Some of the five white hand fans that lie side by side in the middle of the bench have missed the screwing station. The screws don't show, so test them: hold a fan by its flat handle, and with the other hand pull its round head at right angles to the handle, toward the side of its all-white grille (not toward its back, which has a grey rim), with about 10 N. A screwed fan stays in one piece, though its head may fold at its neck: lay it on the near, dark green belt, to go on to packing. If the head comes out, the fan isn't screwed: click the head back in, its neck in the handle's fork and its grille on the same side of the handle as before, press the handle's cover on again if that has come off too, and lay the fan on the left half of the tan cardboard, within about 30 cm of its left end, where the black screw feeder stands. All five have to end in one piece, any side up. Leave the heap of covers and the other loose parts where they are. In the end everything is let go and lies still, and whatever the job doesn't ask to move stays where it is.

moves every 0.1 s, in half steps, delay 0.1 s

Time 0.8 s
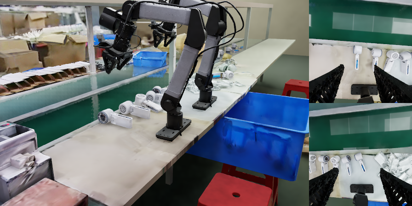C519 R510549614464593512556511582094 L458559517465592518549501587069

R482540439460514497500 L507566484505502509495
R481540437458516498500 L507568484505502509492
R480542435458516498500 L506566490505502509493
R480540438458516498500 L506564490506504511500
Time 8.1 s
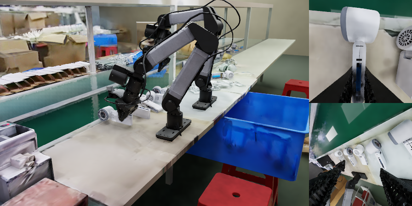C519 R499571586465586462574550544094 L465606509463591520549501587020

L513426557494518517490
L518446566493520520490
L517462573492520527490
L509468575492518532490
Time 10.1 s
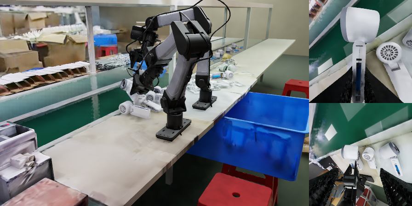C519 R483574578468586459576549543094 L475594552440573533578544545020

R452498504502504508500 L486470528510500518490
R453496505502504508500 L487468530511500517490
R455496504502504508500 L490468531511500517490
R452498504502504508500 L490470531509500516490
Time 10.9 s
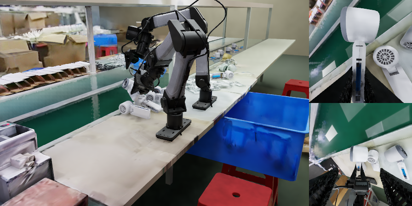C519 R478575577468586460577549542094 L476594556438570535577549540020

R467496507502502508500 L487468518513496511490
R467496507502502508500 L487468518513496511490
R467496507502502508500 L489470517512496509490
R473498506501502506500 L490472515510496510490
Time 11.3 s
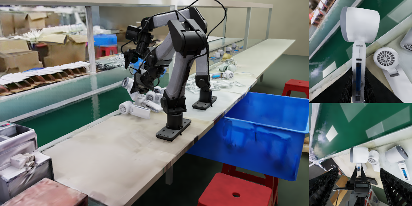C519 R476574577467585460576549542094 L475593557436569535577550541020

R484500504 L493476513508498507490
R492500502 L494482510507498505490
L497486506505498502490
L498488505
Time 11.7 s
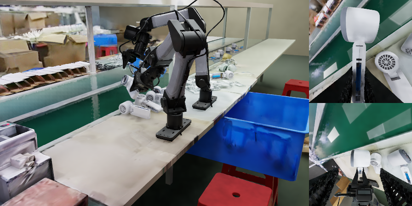C519 R474574578465585461576551541094 L474591558434566537574552542020

L500490504
L499494503
hold
hold
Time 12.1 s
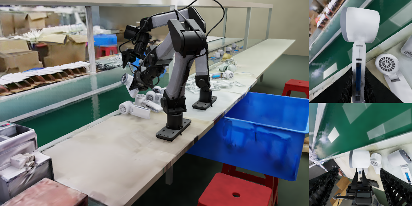C519 R473574578464585461576551541094 L474590559433565537574552543020

hold
R496508497
R493518495
R485532490500498500492
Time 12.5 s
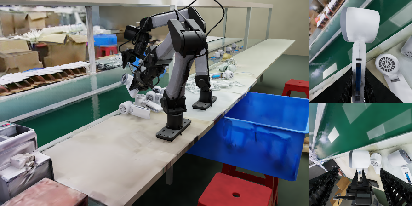C519 R473575577465585461576551541094 L474590559433565537574551544020

R484542488500498500492
R486548487
R498540492
R499536494501502497491
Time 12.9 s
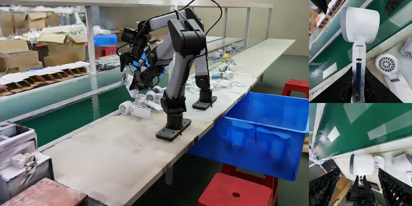C519 R470578576464584460574552543087 L474590559433564537574551544020

R499532494499502498491
R500534491501500497495
R501534493
R502534492
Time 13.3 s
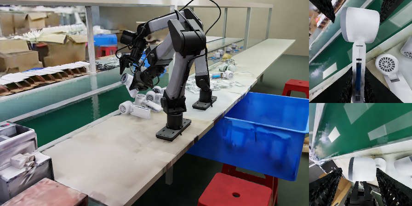C519 R468581575463584461574552543078 L474590559433564537574551544020

R503534494
R505536493
R506532494
R510526497
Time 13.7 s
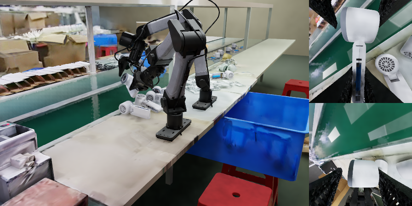C519 R467583574463584461573552543078 L474590559433564538574551544020

R511520499
R511520499
R512520498
R512520498499502494500
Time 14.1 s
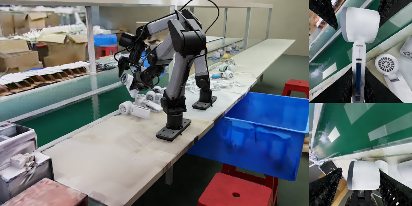C519 R467584574463584461574552543078 L474590559434565538574551544020

R511516499
R506508499
R502504499
hold
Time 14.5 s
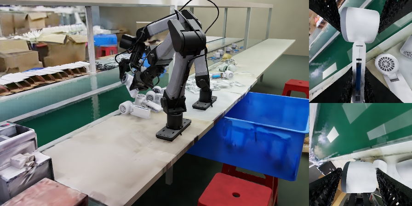C519 R468586573465585461575551542078 L474590559434565538574551543020

hold
hold
R501500502500500500460
R503502501500500500460
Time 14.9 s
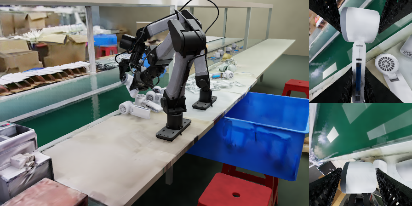C519 R468586573465585461575551542068 L474590559434565538574551543020

R506504503500500500460
R509506504498498501460
R511506508500498500460
R513504511501498502460 L497494504
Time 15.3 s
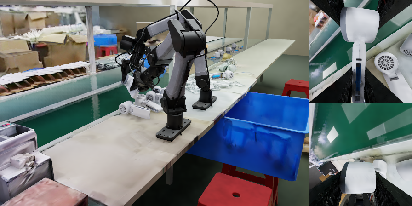C519 R469587573465585460576550541055 L475591558435566537575551543020

R511500508 L496494505
R511500508 L496492505
R510496510 L495490507505498504490
R510496510504496503490 L495490507506500503490
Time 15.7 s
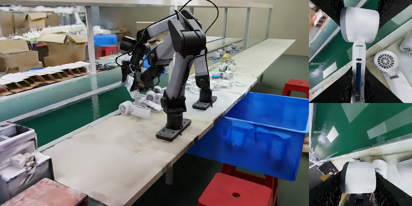C519 R469588573465585459576551540055 L475591558435567536575551542020

R510496510504496503490 L495490507506498503490
R510496510504496503490 L494490506506498503490
R509496509504496503490 L495490507506498503490
R508496507504496503490 L494490506506498503490
R507498505504496503490 L493492504505498502490
R506498503503494501490 L495494503505496502490
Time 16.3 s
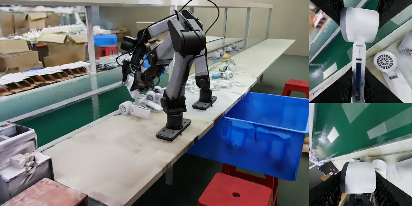C519 R470587573464584460576551540055 L475591558435566537576551541020

R505500502503494501490 L494494501505496502490
R505500502503494501490 L496494500504496500490
R504500503503494501490 L496494500504496500490
R509504504503494501490 L496496500504496500490
R513506507503494501490 L496496500
R516508509503494501490 L496496500
R519512510503494501490 L496496500
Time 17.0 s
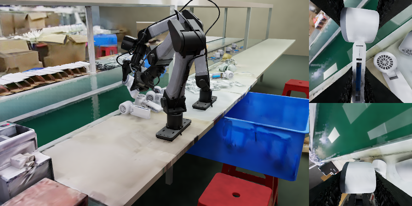C519 R470587574463584460576552540055 L475591559435566538576552540020

R523514513504494498490 L496496500
R526516513504494498490 L496498500
R528518514504492495490 L495496498504494500490
R531520515504492495490 L494496497504494500490
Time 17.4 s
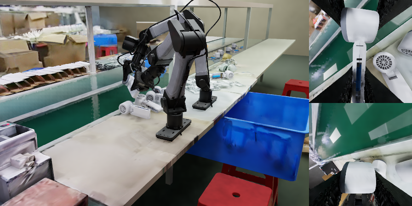C519 R470587574461583460575554539055 L476591559435566538576552539020

R531522515504492495490 L491496496504492500490
R530520513504490495490 L491496496504492500490
R527520512506490494490 L490496494504490500490
R526518511506490494490 L487496493505490502490
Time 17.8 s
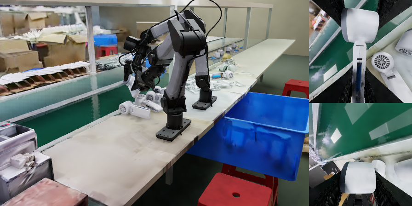C519 R471588575461582459575555537055 L476591560436566539577552538020

R526518511506490494490 L487496493505490502490
R525518509506490494490 L487496493505490502490
R525518509508490493490 L487496493505488502490
R525520509508490493490 L489496492504488500490
R525518509508490493490 L489496492504488500490
R513510502508490493490 L487496493505488502490
R500502496508490493490 L489496492504488500490
R489494488508490493490 L489496492504488500490
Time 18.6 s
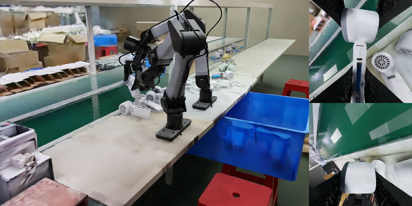C519 R471587575460582459575555537055 L476591560436566539577552538020

R479488482506490494490 L489496492504490500490
R482496485502494492540 L491502489502492499490
R491504487501496490540 L496506489
R499506489500498491532 L503510489494500497490
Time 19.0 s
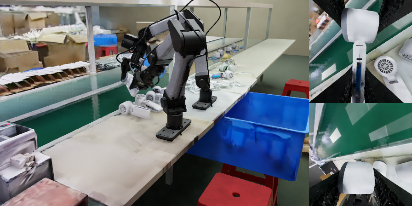C519 R469586575461584461573554542076 L473588560432562540573550547020

R494498489497500495500 L514522492485508497490
R494498489497502495500 L514522492484508495490
R493496488496502493500 L514522492485508497490
R494496489497502495500 L513522491485508497490
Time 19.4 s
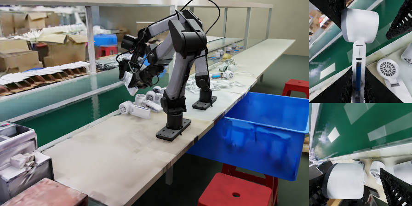C519 R469587575463584461573552544093 L473587560431561539572549549020

R498484496 L512518493486508496490
R506474506 L511516494487506498490
R515456519 L508512498492506498490
R524440528 L505508502495504498490
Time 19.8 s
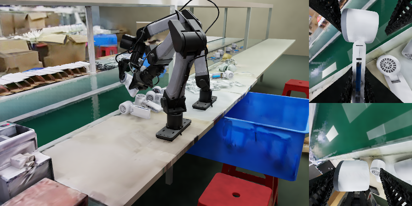C519 R469585574466585460574550544093 L473589558433564537573551546020

R539432533 L493508499498500496490
R552426536 L484508495501496493490
R562436525499500507500 L460510490506490485490
R563446515498498508500 L438508482509482479490
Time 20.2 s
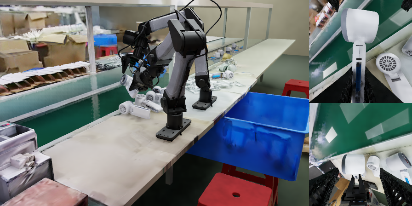C519 R474579579467586462577548542093 L473591557434566536574550544020

R559462508497496506500 L422510479512478475490
R559480504496496505500 L422510483512480473490
R553490501495496503500 L434512488513484474490
R550490500495496503500 L436514487513486474490
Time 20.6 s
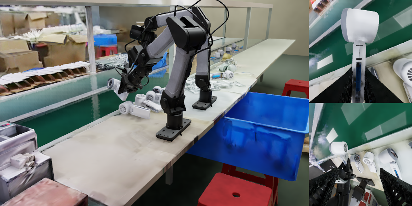C519 R482574582466586463576549543093 L459593552437572528571541557020

R548486501494496506500 L435516486514484472490
R546486500494496506500 L435516486512484473490
R545486498494498506500 L432514485514484472490
R541488496494498506500 L434516484514482472490
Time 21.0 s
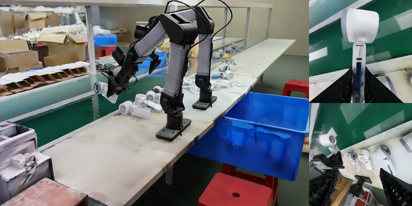C519 R487574584466587463577548543093 L447595548443579523568530566020

R538488495494498506500 L438518482514482472490
R534488495494498506500 L437520480513480470490
R531490494494496506500 L436522478515478469490
R528490494494498506500 L440522478515478469490
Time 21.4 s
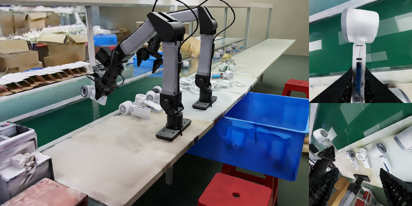C519 R492573585466587463576548543093 L434597544450584521564520574020

R530492493494498506500 L444534476515476469490
R529490491494498506500 L450544480514478467490
R525490491494498506500 L466542484514482472490
R523490492494498506500 L480548488512486475490
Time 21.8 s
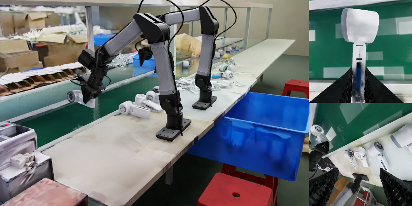C519 R494573586466587463576548543093 L421600540457588519557511582020

R523492492494498506500 L492548490512488480490
R523492492494498506500 L493548495511490483490
R519492489494498506500 L493540495508492486490
R517492489494498506500 L495532498510494492490
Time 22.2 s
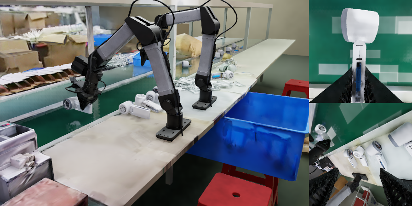C519 R496572587467587463576548543093 L419607539463591518554505584020

R517492489494500506500 L494526501509494495490
R518492490494500506500 L495526503510494497490
R515492490494500506500 L494530501510494497490
R515492490494500506500 L496532500510494497490
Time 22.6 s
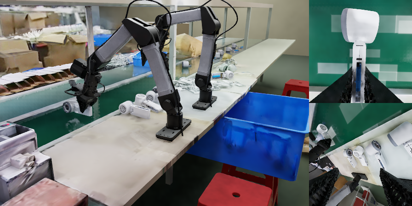C519 R497572587467587463576548544093 L418610538464592518553504585020

R515494490494500506500 L500530500510496497490
R515494490494500506500 L504532498509496495490
R513492491494500506500 L505536497508496493490
R512492489494500506500 L509538495508496493490
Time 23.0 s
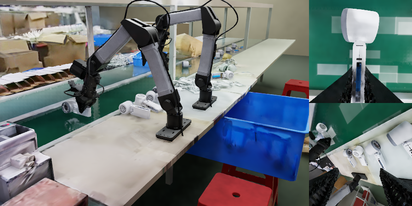C519 R498572587467587463576548543093 L417610539463591519553504585020

R510492490494500506500 L511536494507496492490
R509494491494500506500 L512530493508496493490
R503496494496498505500 L511528494508496493490
R502500495 L511528494507496492490
